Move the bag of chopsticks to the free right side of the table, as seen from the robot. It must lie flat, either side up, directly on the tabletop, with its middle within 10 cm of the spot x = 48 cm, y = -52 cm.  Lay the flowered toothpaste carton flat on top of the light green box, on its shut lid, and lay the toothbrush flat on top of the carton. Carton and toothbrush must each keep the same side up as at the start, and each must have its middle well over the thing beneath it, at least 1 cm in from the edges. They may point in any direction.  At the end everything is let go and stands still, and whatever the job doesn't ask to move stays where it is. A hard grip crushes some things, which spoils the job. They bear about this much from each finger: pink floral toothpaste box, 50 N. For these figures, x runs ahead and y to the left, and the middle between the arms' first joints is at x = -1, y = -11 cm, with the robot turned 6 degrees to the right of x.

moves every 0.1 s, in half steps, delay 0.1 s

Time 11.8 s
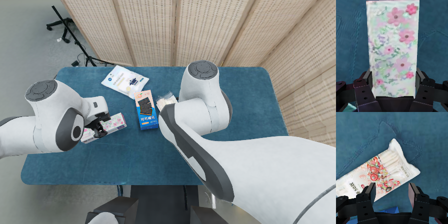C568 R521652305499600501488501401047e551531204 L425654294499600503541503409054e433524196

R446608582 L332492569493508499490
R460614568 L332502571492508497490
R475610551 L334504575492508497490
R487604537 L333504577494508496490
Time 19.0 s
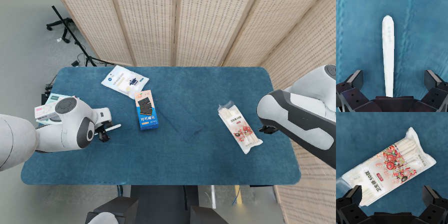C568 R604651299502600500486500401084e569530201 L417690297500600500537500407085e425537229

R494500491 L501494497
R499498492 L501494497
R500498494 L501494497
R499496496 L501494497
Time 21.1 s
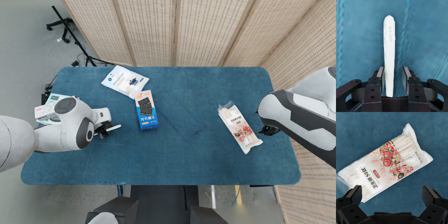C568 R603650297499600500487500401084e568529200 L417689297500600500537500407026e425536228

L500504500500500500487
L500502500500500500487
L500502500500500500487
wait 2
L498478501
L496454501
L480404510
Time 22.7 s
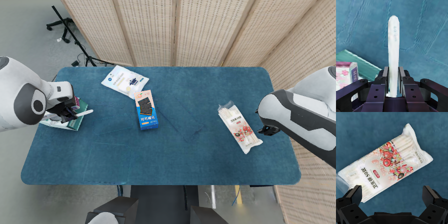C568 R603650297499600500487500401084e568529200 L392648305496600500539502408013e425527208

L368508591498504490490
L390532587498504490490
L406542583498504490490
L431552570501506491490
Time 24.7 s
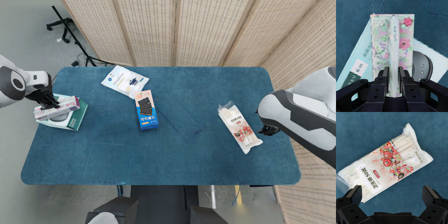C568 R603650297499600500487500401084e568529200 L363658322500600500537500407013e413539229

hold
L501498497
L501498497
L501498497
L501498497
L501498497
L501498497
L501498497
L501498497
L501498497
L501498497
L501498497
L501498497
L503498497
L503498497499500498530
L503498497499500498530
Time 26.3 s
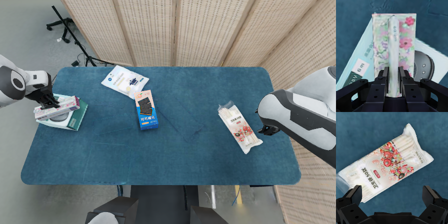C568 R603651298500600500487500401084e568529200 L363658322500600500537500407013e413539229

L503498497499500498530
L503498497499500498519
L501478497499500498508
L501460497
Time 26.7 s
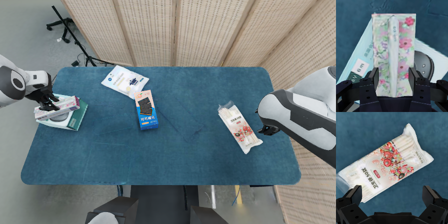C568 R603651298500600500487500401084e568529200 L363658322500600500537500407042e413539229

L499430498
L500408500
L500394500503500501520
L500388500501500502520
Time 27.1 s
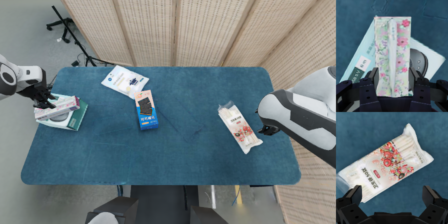C568 R603651298500600500487500401084e568529200 L363649322501600499537499407044e414537226

L499390498501500502532
L497394499499500503520
L496412500499500503522
L494430500499500503513
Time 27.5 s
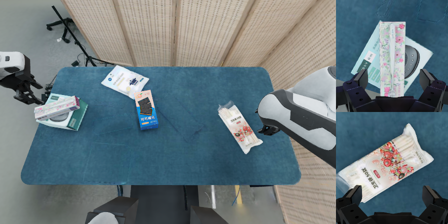C568 R603651298500600500487500401084e568529200 L364632322501600501537500407074e416533220

L494460500499500503508
L494484502
L494500502
L496506501
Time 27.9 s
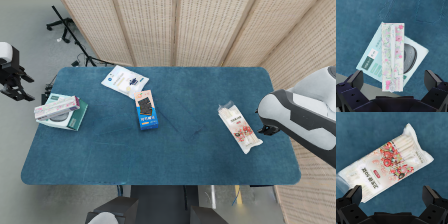C568 R603651298500600500487500401084e568529200 L364624322501600501537501407085e417532218

L496506501
L494506502
L494506502
L494506502
L494506502
L494504502
L494502502
L494500502
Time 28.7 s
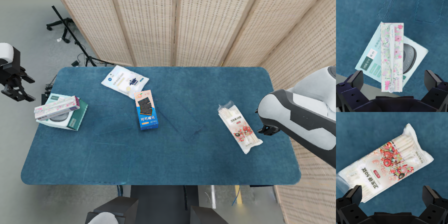C568 R603651298500600500487500401084e568529200 L364625322501600501537500407085e417532218

L495498504
L497498503
hold
hold
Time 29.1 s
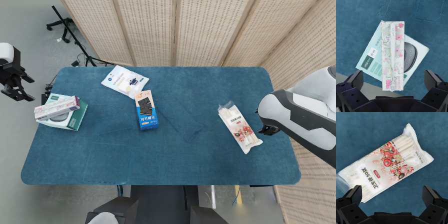C568 R603651298500600500487500401084e568529200 L363625322500600500537500407085e417532218

hold
hold
hold
hold
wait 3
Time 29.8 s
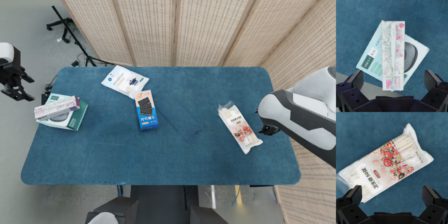C568 R603651298500600500487500401084e568529200 L363625322500600500537500407085e417532219

hold
hold
hold
hold
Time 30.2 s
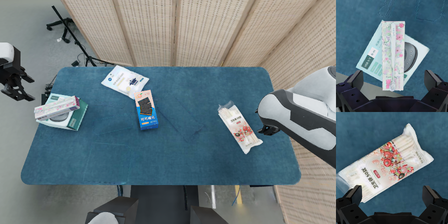C568 R603651298500600500487500401084e568529200 L363625322500600500537500407085e417532219

hold
hold
hold
hold
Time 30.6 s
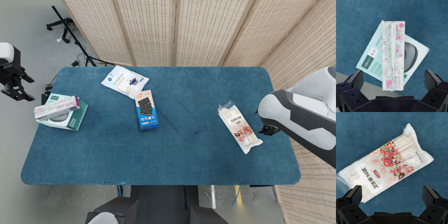C568 R603651298500600500487500401084e568529200 L363625322500600500537500407085e417532219

done
